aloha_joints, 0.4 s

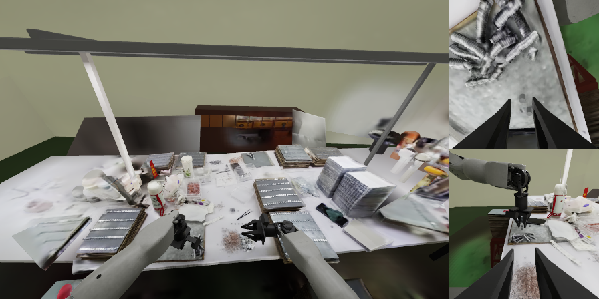R joints -13 -21 21 71 -24 13 78, 539 -56 139, 0 100 -1, 100 0 0, 28. L joints 21 40 -42 -88 -46 8 80, 526 251 30, 0 0 -100, -93 38 0, 29. Torso joints -206. Base. Camera 150 57 828, 86 -2 -52, -1 -100 2
[0.369, 0.692, -0.735, -1.527, -0.795, 0.133, 1.399, 0.32, -0.223, -0.370, 0.373, 1.239, -0.421, 0.224, 1.360, 0.31, -0.206, 0.000, 0.000, 0.000]

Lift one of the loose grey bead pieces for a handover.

[0.381, 0.700, -0.760, -1.516, -0.780, 0.136, 1.384, 0.32, -0.223, -0.370, 0.373, 1.239, -0.421, 0.224, 1.360, 0.31, -0.206, 0.000, 0.000, 0.000]
